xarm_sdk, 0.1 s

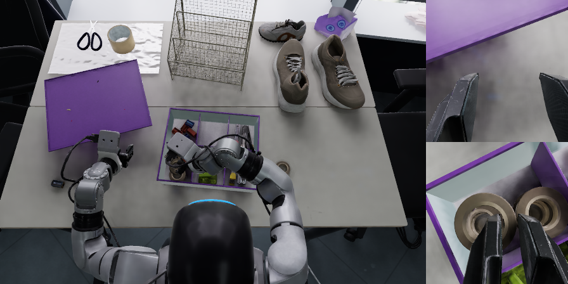R 288 90 76, 29 52 -80, 84 -54 -5, 11. L 331 262 79, 79 -9 -60, -13 -99 -1, 45. Camera -2 7 851, 41 -1 -91, 1 -100 1
right.set_servo_cartesian([288.0, 90.4, 76.0, -176.7, -36.4, 55.6])
right.set_gripper_position(120)
left.set_servo_cartesian([331.3, 262.4, 79.2, -179.0, -52.8, -8.0])
left.set_gripper_position(474)

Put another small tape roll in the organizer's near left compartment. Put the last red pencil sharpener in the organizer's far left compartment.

right.set_servo_cartesian([285.4, 95.6, 50.9, -177.9, -31.4, 56.8])
right.set_gripper_position(0)
left.set_servo_cartesian([311.3, 298.6, 77.3, -179.9, -52.4, 3.7])
left.set_gripper_position(482)
